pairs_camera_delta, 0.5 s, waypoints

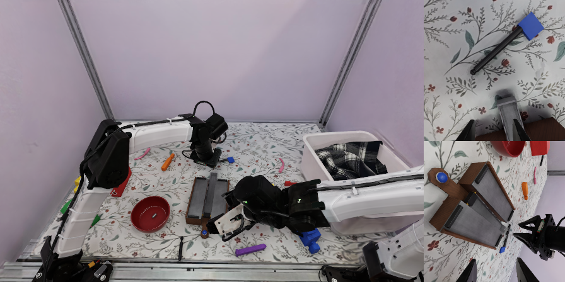R 50 179 590, -50 11 86, -42 -90 -13, 42. L -11 91 790, 14 53 84, 92 24 -31, 40. Camera 649, -1 -77 -64

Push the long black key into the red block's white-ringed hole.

R: rotation rx=-0.1 ry=+0.1 rz=+0.0 grip=+1 | L: position x=-15 y=-40 z=+25 rotation rx=+9.3 ry=+32.4 rz=+20.7 grip=-8
